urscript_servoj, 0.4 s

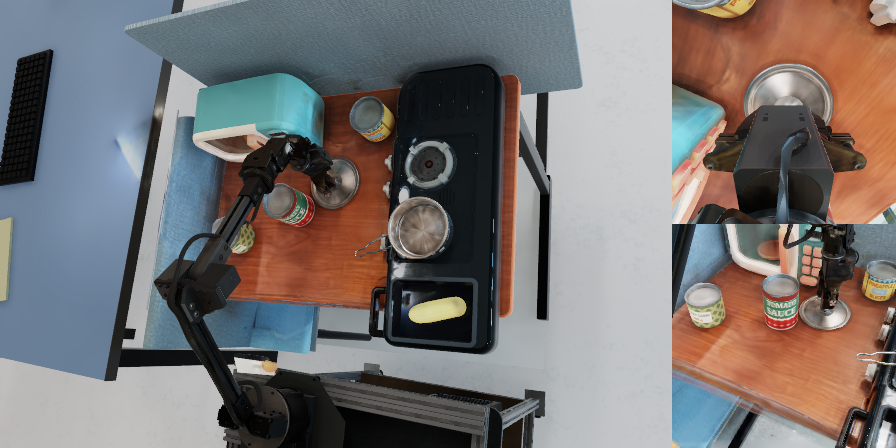R joints -2 42 -14 3 61 55, 418 -14 33, 2 0 -100, -86 -51 -2, 28. Camera 160 -499 892, 17 46 -87, 11 -89 -45
servoj([-0.0385, 0.7288, -0.2514, 0.0506, 1.0629, 0.9597])
rq_move(117)

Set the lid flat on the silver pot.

servoj([-0.0402, 0.7560, -0.2294, 0.0560, 1.0398, 0.9453])
rq_move(108)
